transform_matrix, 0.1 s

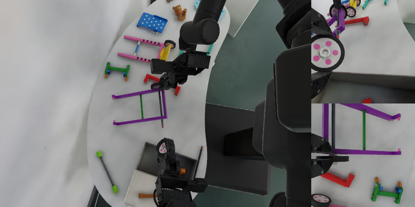R 364 -134 124, 38 12 -92, 30 -95 0, 12. L 302 124 125, 24 -63 -74, 14 77 -62, 72. Camera 329 160 963, 5 -23 -97, -98 -21 0
right matrix: 0.874 0.302 0.380 0.364 0.277 -0.953 0.119 -0.134 0.399 0.001 -0.917 0.124; gripper: 0.012
left matrix: -0.961 0.141 0.236 0.302 -0.042 0.774 -0.632 0.124 -0.272 -0.617 -0.738 0.125; gripper: 0.072

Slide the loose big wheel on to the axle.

right matrix: 0.874 0.301 0.381 0.364 0.277 -0.954 0.119 -0.134 0.399 0.002 -0.917 0.124; gripper: 0.000
left matrix: -0.927 0.296 0.231 0.300 0.065 0.733 -0.677 0.116 -0.370 -0.613 -0.698 0.126; gripper: 0.030
